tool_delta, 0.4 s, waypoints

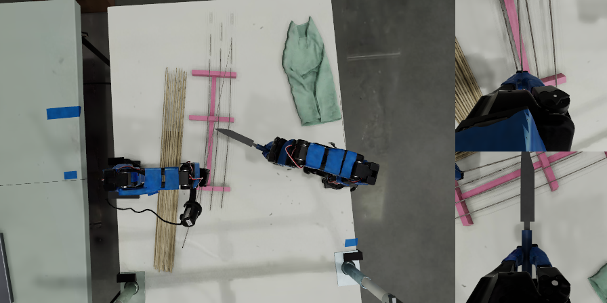R 125 697 48, -30 95 9, 42 5 91, 15. L -53 740 -28, 22 98 1, 94 -21 -25, 2. Camera 809, 1 100 6, 100 -1 0

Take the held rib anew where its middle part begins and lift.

R507454507506500499485 L459524491490498508498
